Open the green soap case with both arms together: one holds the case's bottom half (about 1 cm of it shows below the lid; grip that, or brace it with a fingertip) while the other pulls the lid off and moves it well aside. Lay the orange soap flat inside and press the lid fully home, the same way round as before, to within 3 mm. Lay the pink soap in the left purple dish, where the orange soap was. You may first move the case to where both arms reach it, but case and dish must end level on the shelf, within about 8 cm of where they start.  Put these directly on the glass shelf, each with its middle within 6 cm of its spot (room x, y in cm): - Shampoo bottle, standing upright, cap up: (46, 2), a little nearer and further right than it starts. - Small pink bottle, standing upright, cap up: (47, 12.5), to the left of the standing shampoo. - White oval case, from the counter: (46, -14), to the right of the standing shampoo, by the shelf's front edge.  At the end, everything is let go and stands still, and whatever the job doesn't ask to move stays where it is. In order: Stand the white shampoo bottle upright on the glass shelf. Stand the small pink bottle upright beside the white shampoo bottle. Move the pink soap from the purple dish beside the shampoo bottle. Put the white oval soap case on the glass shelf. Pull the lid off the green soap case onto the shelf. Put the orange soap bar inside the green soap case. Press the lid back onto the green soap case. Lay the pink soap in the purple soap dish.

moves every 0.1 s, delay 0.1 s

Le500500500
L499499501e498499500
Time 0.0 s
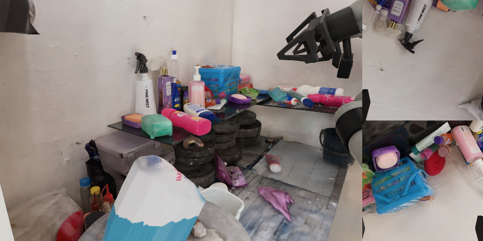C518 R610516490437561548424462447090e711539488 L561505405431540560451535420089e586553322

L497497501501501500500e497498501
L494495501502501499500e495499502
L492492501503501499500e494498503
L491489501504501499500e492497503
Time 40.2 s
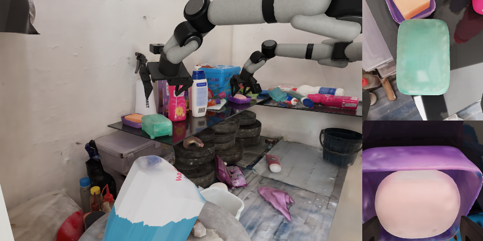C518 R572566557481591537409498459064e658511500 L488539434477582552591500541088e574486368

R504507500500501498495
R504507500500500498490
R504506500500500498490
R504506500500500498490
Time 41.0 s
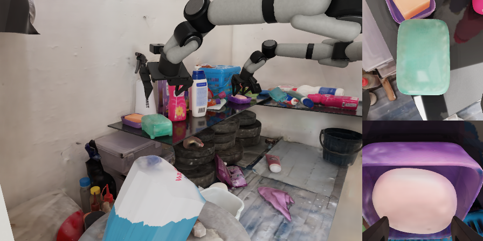C518 R572566557481591538408498460049e658511500 L488539434477582552591500541089e574486368

R503507499
R503507499
R503507499
R503507499
R503507499
R503507499
R503507499
R503507499
R503507499
R503507499
R503507499
R503507499
R503507499
R503507499
R503500499
R504494499
R503488500
R502482501
R500485502500501500508
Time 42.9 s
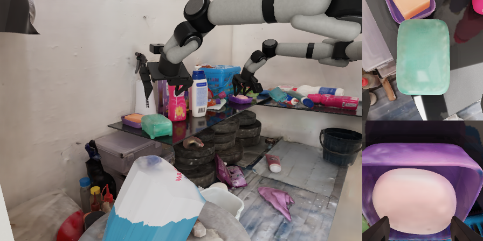C518 R575565557484592537408500460049e658511500 L488539434477582552591500541089e574486368

R497489501501500501508
R496494500501500502514
R495494500501500502510
R495494500501500502505
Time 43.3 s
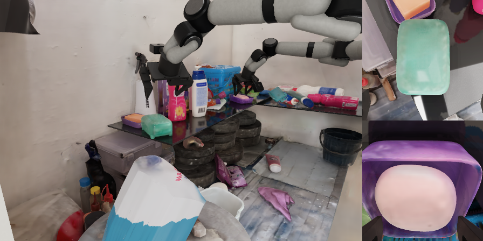C518 R575565557485592537408501460064e658510500 L488539434477582552591500541089e574486368

R497493501
R497492501
R496492500
R496492501
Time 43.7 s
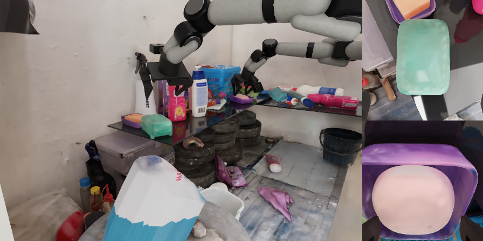C518 R575565557485592537408501460064e658510500 L488539434477582552591500541089e574486368

R497493501
R498494500
R498496500
R499497500
hold
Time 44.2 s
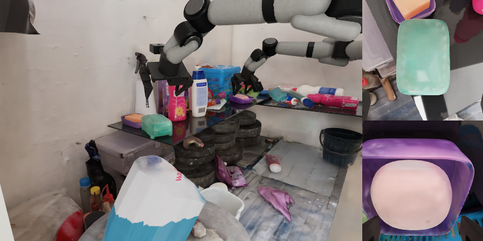C518 R574564557484591537408500460064e658510500 L488539434477582552591500541089e574486368

hold
R501499501
R503499501
R504499502
R504500502
R502501500
